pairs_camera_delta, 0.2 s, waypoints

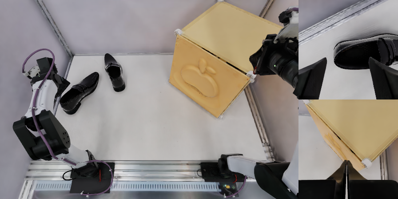R 313 -128 507, -5 -61 79, 100 -8 1, 0. L -459 -29 849, -54 11 83, 45 -80 40, 75. Camera 859, -3 -51 -86

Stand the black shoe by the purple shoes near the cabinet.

R: position x=+0 y=+0 z=+0 | L: position x=-3 y=+20 z=+2 rotation rx=-3.1 ry=-1.1 rz=+0.0 grip=-1
